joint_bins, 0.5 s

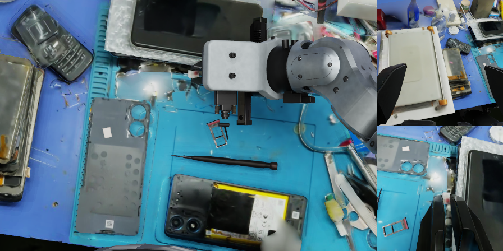R joints -59 -50 58 8 32 7 47, 281 -24 62, 5 76 -65, 100 0 7, 7. L joints 61 56 110 -32 -83 63 -47, 150 288 272, 77 -27 -58, -32 -95 2, 82. Camera 147 -5 860, 9 -1 -100, 2 -100 1

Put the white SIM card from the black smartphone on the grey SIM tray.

136 122 135 137 93 91 174 10 128 128 128 128 128 128 128 255
